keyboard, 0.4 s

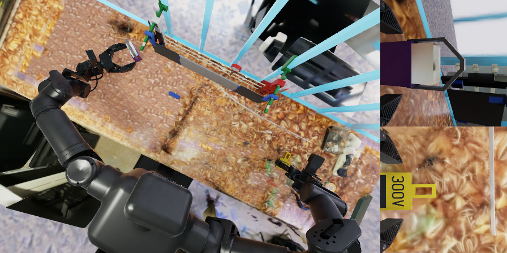R 505 979 -217, 8 98 16, 89 0 -46, 85. L -293 965 357, 87 25 42, 44 0 -90, 92. Camera 996, 0 100 -2, 100 0 0

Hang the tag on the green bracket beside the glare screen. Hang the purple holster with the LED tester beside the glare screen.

R> f2 w1 x1 L> d3 f1 w2
